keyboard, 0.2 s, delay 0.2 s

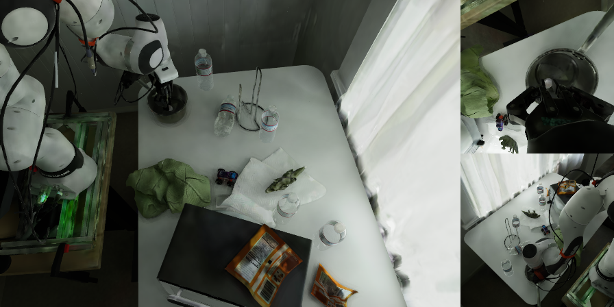R -233 931 681, 1 98 -19, 19 18 96, 25. Camera 1005, 0 89 46, 100 -1 0

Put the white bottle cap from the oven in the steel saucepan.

> f7 s1 x25
